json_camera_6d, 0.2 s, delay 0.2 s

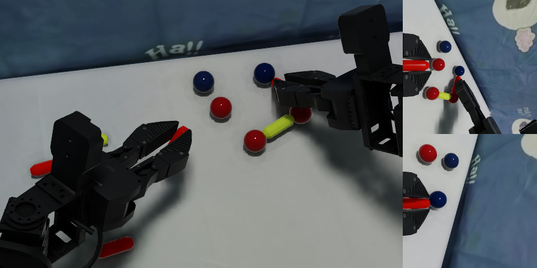R 130 -74 833, -49 -19 85, 83 -42 38, 18. L -34 4 737, 56 -41 72, 79 52 -32, 18. Camera 761, 0 -41 -91
{"right": {"position": [0.130, -0.074, 0.833], "rotation": [-0.287, -0.889, -0.356, 0.826, -0.418, 0.379], "gripper": 0.018}, "left": {"position": [-0.034, 0.004, 0.737], "rotation": [0.239, -0.750, -0.617, 0.795, 0.516, -0.319], "gripper": 0.018}}

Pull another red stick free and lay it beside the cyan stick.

{"right": {"position": [0.130, -0.074, 0.833], "rotation": [-0.287, -0.889, -0.356, 0.825, -0.418, 0.380], "gripper": 0.000}, "left": {"position": [-0.134, 0.077, 0.726], "rotation": [0.190, -0.812, -0.553, 0.914, 0.351, -0.203], "gripper": 0.000}}
